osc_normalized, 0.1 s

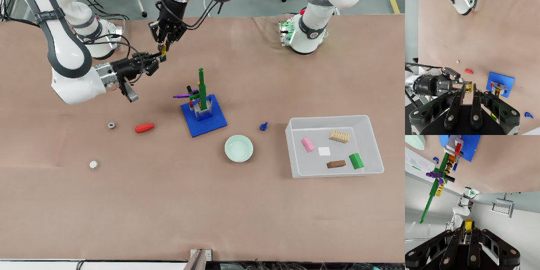R 312 -125 325, -55 81 -21, -74 -59 -32, 17. L 293 -110 345, 31 -35 -89, -43 78 -45, 20. Camera 871 50 1022, -35 -4 -94, 0 100 -4

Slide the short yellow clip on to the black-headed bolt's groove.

[0.000, 0.000, 0.000, 0.000, 0.000, 0.000, 1.00, 0.001, -0.004, 0.000, -0.006, -0.003, 0.001, 1.00]
